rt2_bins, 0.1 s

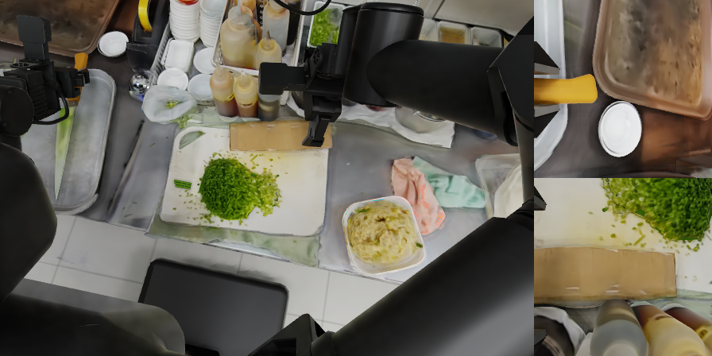R 447 -214 102, -4 20 -98, 97 23 1, 100. L 491 336 56, 66 21 -72, 17 -98 -13, 29. Camera 111 -201 753, 29 6 -95, 20 -98 0

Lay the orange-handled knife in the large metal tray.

0 128 127 128 128 128 127 16 128 128 124 128 127 128 255
